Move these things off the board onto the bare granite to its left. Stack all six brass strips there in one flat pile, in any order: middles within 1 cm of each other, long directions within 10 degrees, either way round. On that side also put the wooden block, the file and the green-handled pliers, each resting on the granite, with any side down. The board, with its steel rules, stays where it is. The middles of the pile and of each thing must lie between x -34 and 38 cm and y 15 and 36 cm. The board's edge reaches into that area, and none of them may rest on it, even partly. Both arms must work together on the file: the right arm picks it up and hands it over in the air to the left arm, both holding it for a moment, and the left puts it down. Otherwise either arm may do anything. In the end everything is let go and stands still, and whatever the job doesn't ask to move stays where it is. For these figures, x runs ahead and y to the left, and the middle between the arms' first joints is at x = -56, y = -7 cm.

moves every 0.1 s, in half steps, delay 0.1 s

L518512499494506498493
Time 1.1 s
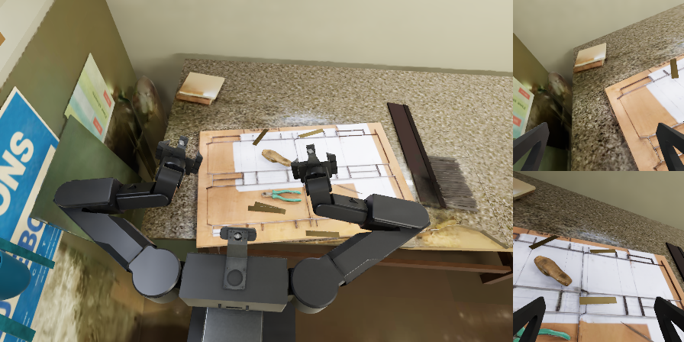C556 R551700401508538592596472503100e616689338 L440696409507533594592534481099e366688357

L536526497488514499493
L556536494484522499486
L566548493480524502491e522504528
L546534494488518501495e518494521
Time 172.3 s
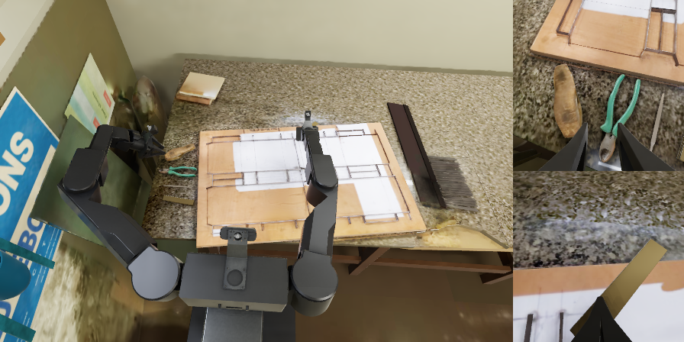C556 R566765491505564576600495498000e562709380 L408740439568570522530501405027e373681363

R513446515508502499500
R513450515508500499500
R517448515508502499500
R519448515508504499500
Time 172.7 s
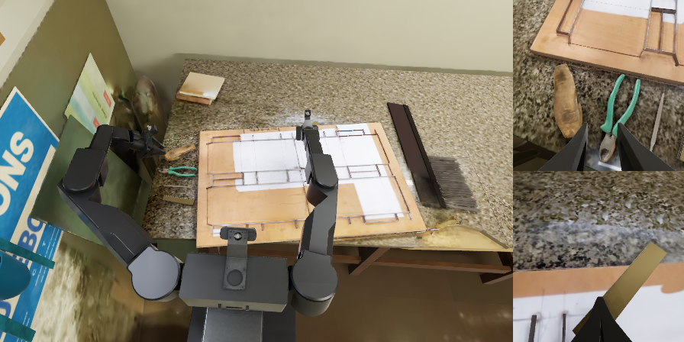C556 R565765491504564576600495499000e562708381 L408740439568570522530501405027e373681363

R519448515508504499500
R517460511506504500500
R514482505
R508498499
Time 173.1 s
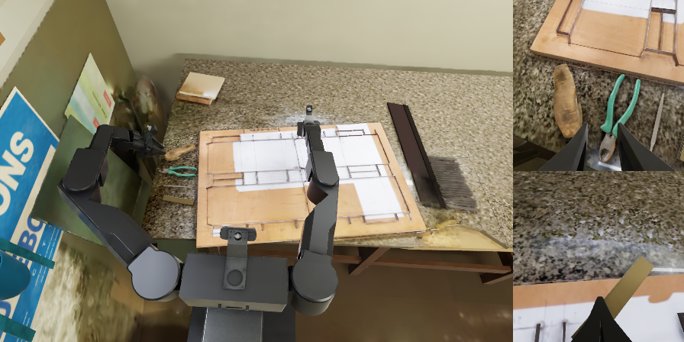C556 R567758493505562578600495497000e562706381 L408740439568570522530501405027e373681363

R506500500
hold
hold
hold
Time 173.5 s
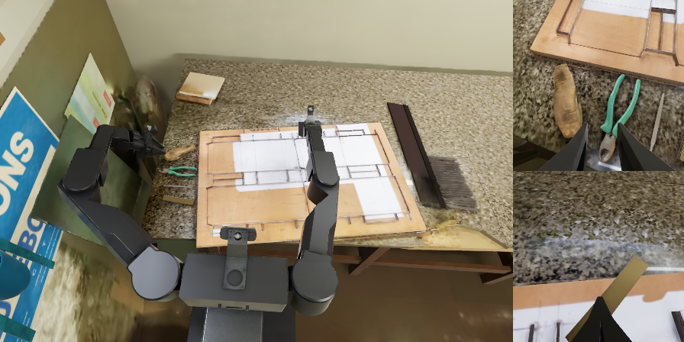C556 R568758492506562578600495497000e562706381 L408740439568570522530501405027e373681363

R496508494494508504522
R493516489490514507522
R483516491491512509518
R476508496494504506500
R482510495494508506523
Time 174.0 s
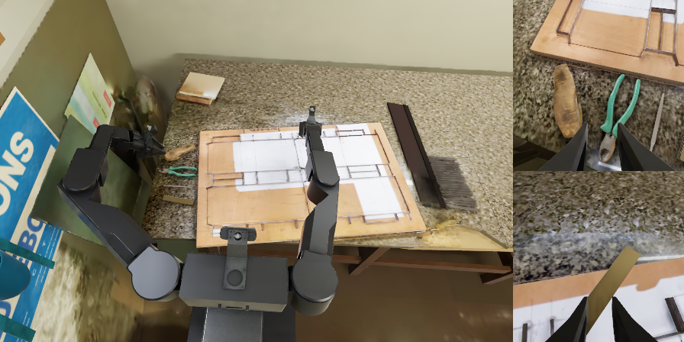C556 R571760491512566574599496487022e562706381 L408740439568570522530501405027e373681363

R477514494493508509523
R469516494493508509514
R471516494493510509500
R476514496494506506500
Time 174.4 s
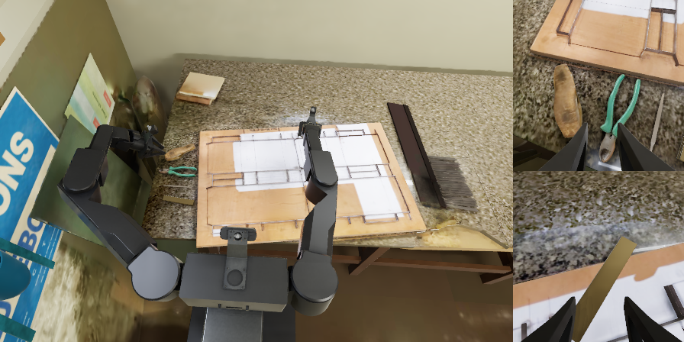C556 R569761489515570570598500479044e561706381 L408740439568570522530501405027e373681363

R482512499
R488510499
R488508499
R484508499
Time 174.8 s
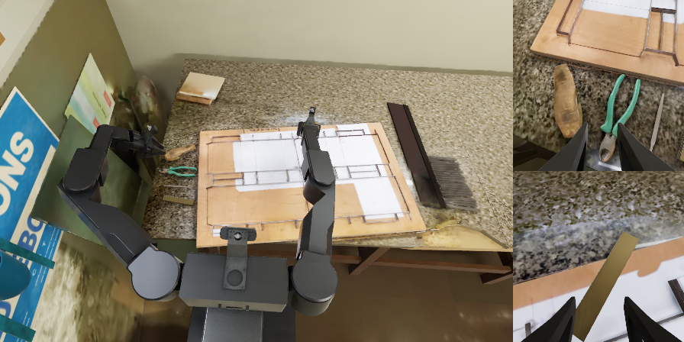C556 R569762489516570569597500478044e559706382 L408740439568570522530501405027e373681363

R484508499
R486508499
R488508499
R494504498
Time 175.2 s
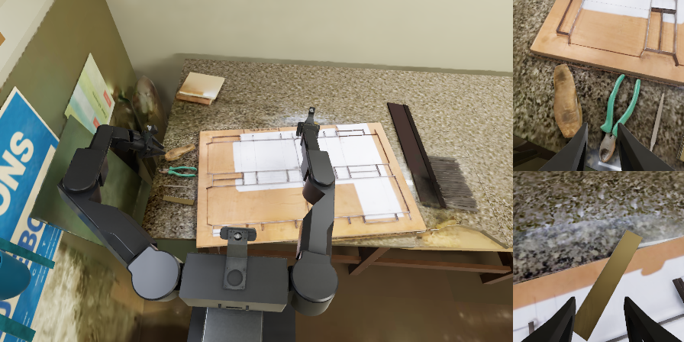C556 R568763489515571569597501478044e559706382 L408740439568570522530501405027e373681363

hold
hold
hold
hold
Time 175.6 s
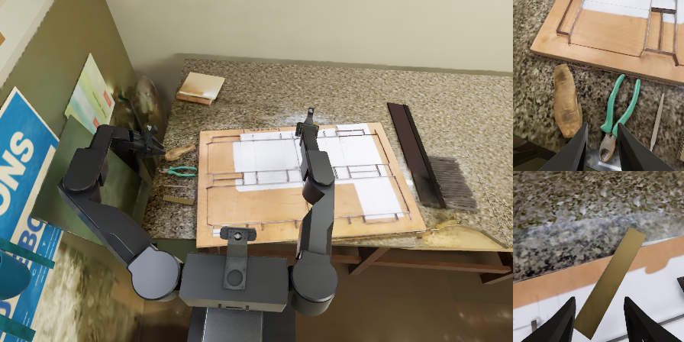C556 R567763489515571569598501478044e559706382 L408740439568570522530501405027e373681363

hold
R504500500
hold
R504500500
R500502498498500502500
R492504497494500502500
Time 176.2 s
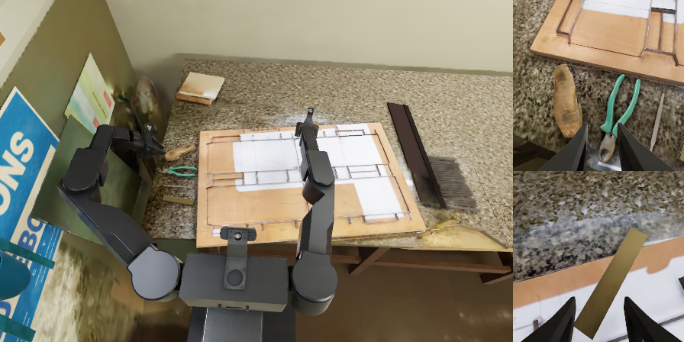C556 R567763489514572568598501478044e559706382 L408740439568570522530501405027e373681363

R494502496
R496498500
R494496502
R494496502
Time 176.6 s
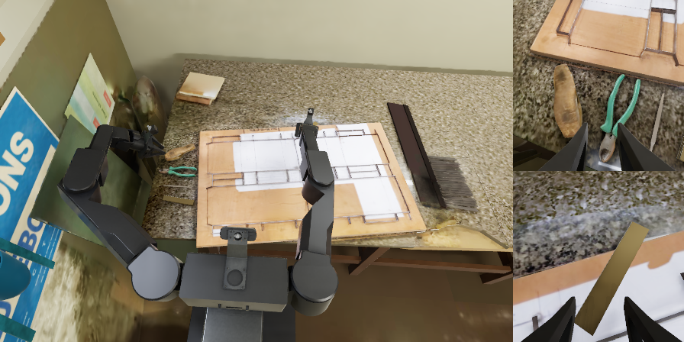C556 R567764488514573567597501478044e558707382 L408740439568570522530501405027e373681363

R496496502
R496496502
R496496502
R494496502
R496498502
hold
R506500500
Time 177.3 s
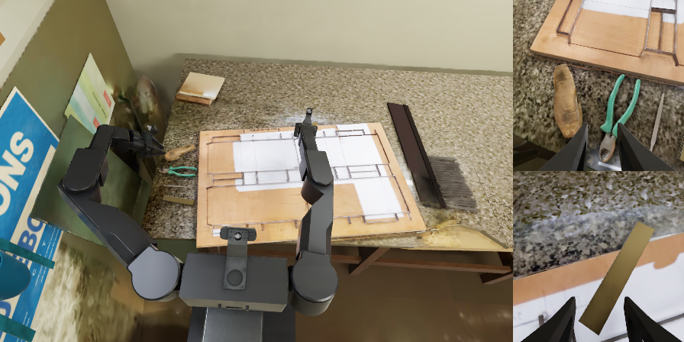C556 R565764488514573567598502478044e558707382 L408740439568570522530501405027e373681363

R504500500
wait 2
R504502500502500500500
R506506502504502498500
R504512500
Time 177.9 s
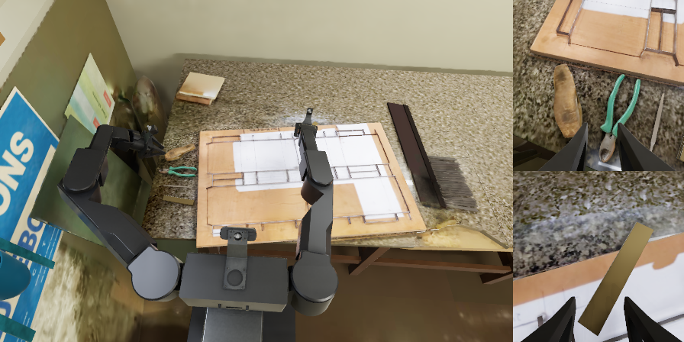C556 R565763489514572568598502478044e558707382 L408740439568570522530501405027e373681363

R502520498502500500500
R502526496
R504524494
R504520496502502500500
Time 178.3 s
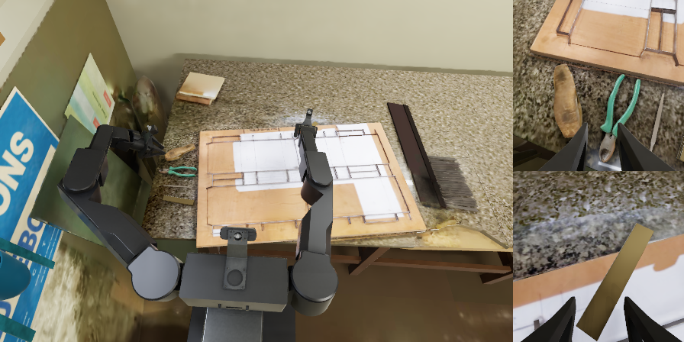C556 R566766488515571569597501478044e558708382 L408740439568570522530501405027e373681363

R500518498
R498520496
R498516496
R498508498
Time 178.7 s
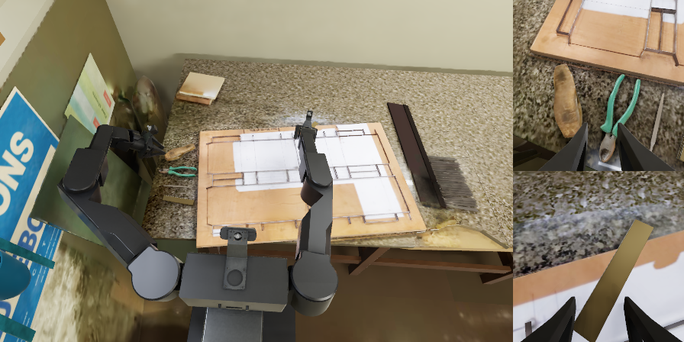C556 R566767489515570570597501478044e558709382 L408740439568570522530501405027e373681363

R498508498
R500508498
R498508498
R498508498
R498508498
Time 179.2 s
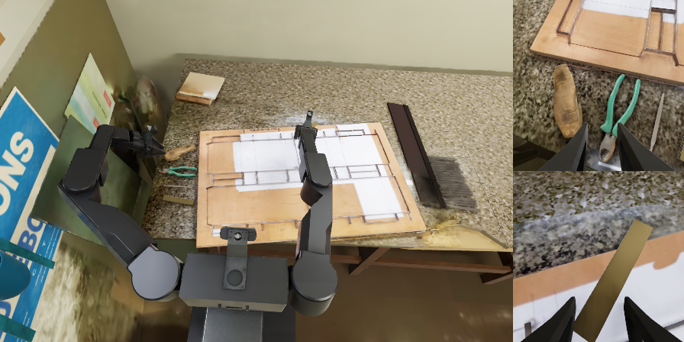C556 R566767489515570570597501477044e558709382 L408740439568570522530501405027e373681363

R498508498
R498508496
R498508496
R500508498
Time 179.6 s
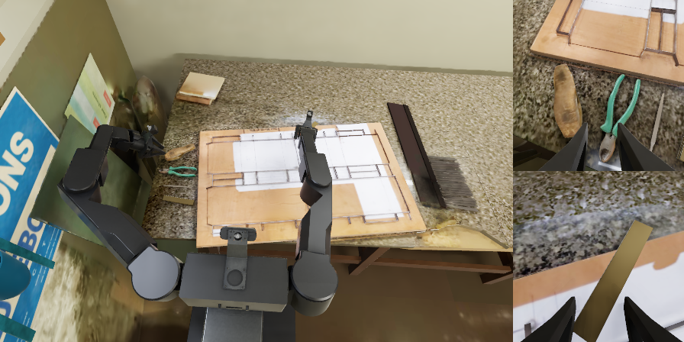C556 R566767489516570570597501477044e557709382 L408740439568570522530501405027e373681363

R498508498
R500508496
R500508496
R500508498
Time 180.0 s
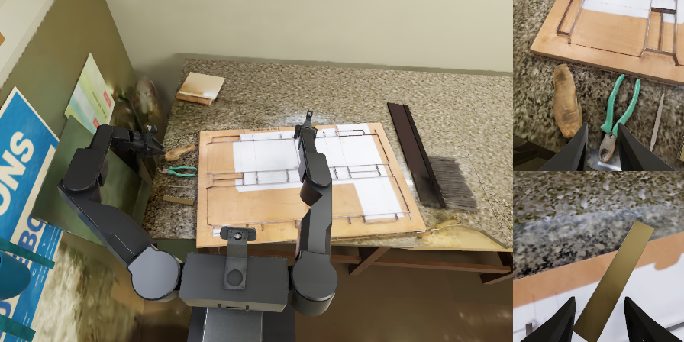C556 R566767489515570570597502477044e557709382 L408740439568570522530501405027e373681363

R498508498
R502506498e508504497
R502506496
R500504498
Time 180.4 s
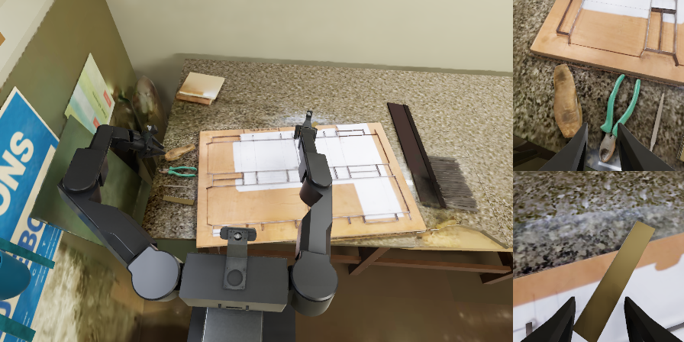C556 R566767489515570570597502477044e558709382 L408740439568570522530501405027e373681363

R504498498
R504500498498498498482
R504500498498498498482
R498500498500498498490
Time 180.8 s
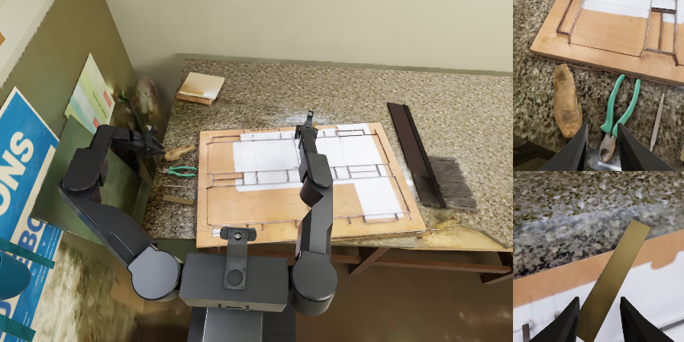C556 R568767489515570570597502476028e559710381 L408740439568570522530501405027e373681363

R494498500
R494500500
hold
R506500500498494498500
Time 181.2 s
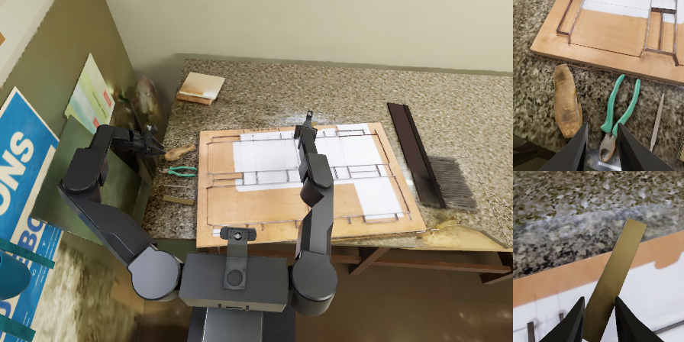C556 R566767489515570570597502477027e559710381 L408740439568570522530501405027e373681363

R504500500498490498500
R512500499500492498500
R514498499502492498500
R516498499502490496500
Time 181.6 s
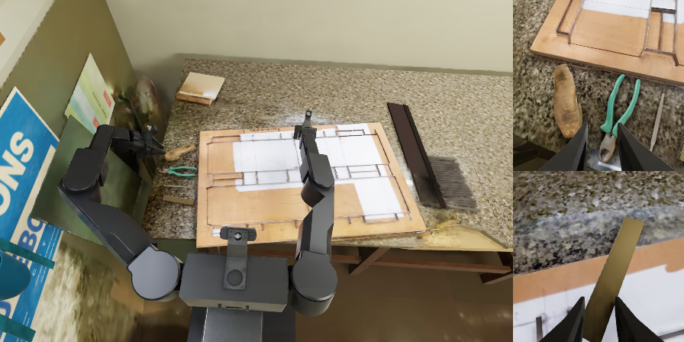C556 R564767489507570571599504486027e561710381 L408740439568570522530501405027e373681363

R518500499502490496500
R520500498502492496500
R518500501504492496500
R518498501504492496500
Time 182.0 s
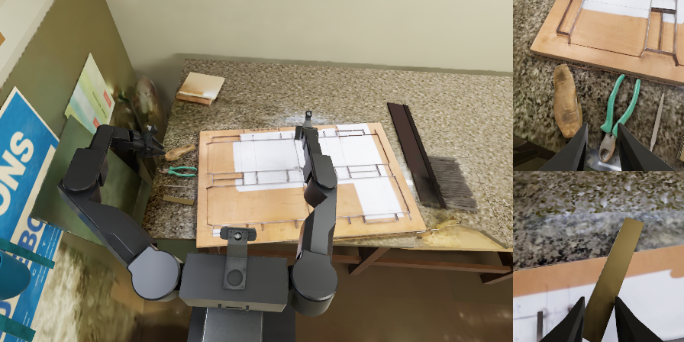C556 R564767489501569573600505494027e563710380 L408740439568570522530501405027e373681363

R520498498504492494500
R522498498506492494500
R524500498506492496500
R524500498506490496500
